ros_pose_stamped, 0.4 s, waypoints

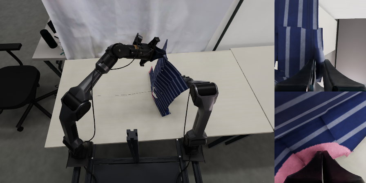R 378 -186 17, 28 47 -83, 87 -49 1, 0. L 333 -141 423, 25 -89 -38, 1 -39 92, 11. Camera -175 -18 939, 51 0 -86, -4 -100 -2
right_pose: {position: {x: 0.3776, y: -0.1855, z: 0.0167}, orientation: {x: -0.826, y: -0.485, z: -0.251, w: 0.140}}
right_gripper: {position: 0.0000}
left_pose: {position: {x: 0.3327, y: -0.1411, z: 0.4228}, orientation: {x: 0.827, y: 0.075, z: 0.104, w: 0.548}}
left_gripper: {position: 0.0114}

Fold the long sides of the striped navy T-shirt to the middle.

right_pose: {position: {x: 0.3761, y: -0.1859, z: 0.0151}, orientation: {x: -0.827, y: -0.485, z: -0.247, w: 0.140}}
left_pose: {position: {x: 0.3332, y: -0.1405, z: 0.4227}, orientation: {x: 0.828, y: 0.077, z: 0.109, w: 0.545}}
left_gripper: {position: 0.0000}
